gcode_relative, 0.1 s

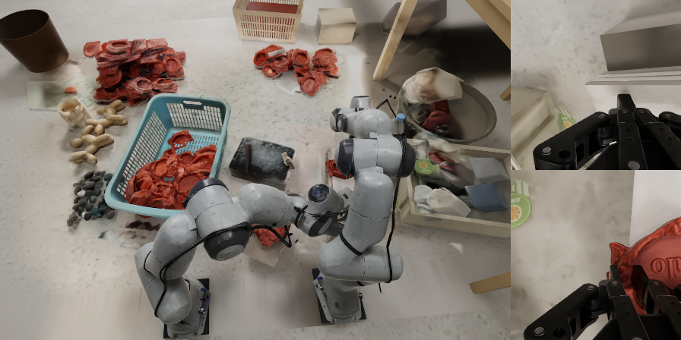R 494 -502 92, -53 -3 -85, 13 98 -12, 19. L 216 -381 139, 1 -52 -86, 43 78 -46, 0. Camera -189 11 1248, 53 -2 -85, -8 -100 -3

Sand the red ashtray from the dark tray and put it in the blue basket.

T1 G91 G1 X7.1 Y-1.3 Z-1.3 A0.0 B0.0 C0.0 S0.4
T2 G91 G1 X0.0 Y0.0 Z0.0 A0.0 B0.0 C0.0 S0.2
